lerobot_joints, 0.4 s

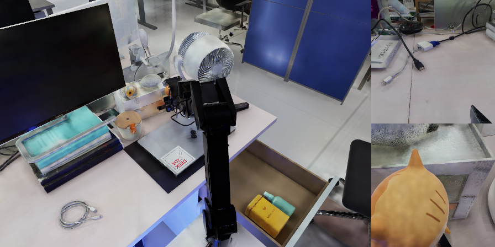R joints -32 114 69 21 -17 -6, 494 -549 314, 87 -21 -44, -24 -97 -1, 24. L joints 1 1 -1 -6 4 3, 241 283 339, 98 -9 -19, -9 -100 -1, 87. Camera -155 -34 921, 55 -51 -67, -68 -73 0
{"right_j1.pos": -32.1, "right_j2.pos": 114.2, "right_j3.pos": 68.8, "right_j4.pos": 20.6, "right_j5.pos": -16.6, "right_j6.pos": -6.2, "right_grip.pos": 28, "left_j1.pos": 0.7, "left_j2.pos": 1.4, "left_j3.pos": -0.8, "left_j4.pos": -6.0, "left_j5.pos": 4.2, "left_j6.pos": 2.7, "left_grip.pos": 100}

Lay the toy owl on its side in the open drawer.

{"right_j1.pos": -45.2, "right_j2.pos": 98.2, "right_j3.pos": 66.4, "right_j4.pos": -5.9, "right_j5.pos": -26.3, "right_j6.pos": -17.6, "right_grip.pos": 0, "left_j1.pos": 0.7, "left_j2.pos": 1.4, "left_j3.pos": -0.8, "left_j4.pos": -6.0, "left_j5.pos": 4.2, "left_j6.pos": 2.7, "left_grip.pos": 100}
